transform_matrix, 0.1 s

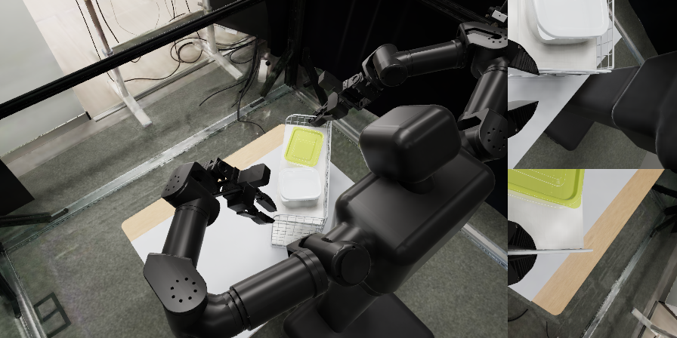R 448 -180 225, 43 40 -81, 68 -74 0, 4. L 234 196 287, -48 -44 -76, -67 74 -1, 29. Camera -112 520 1208, 45 -34 -83, -62 -79 0
right matrix: 0.594 0.678 0.433 0.448 0.548 -0.735 0.398 -0.180 0.589 0.001 -0.808 0.225; gripper: 0.004
left matrix: -0.569 -0.671 -0.476 0.234 -0.506 0.742 -0.441 0.196 0.648 -0.010 -0.761 0.287; gripper: 0.029

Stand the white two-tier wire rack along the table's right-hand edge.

right matrix: 0.600 0.678 0.425 0.447 0.550 -0.735 0.396 -0.180 0.581 -0.004 -0.814 0.223; gripper: 0.000
left matrix: -0.476 -0.679 -0.559 0.249 -0.439 0.734 -0.517 0.211 0.762 0.000 -0.648 0.264; gripper: 0.030
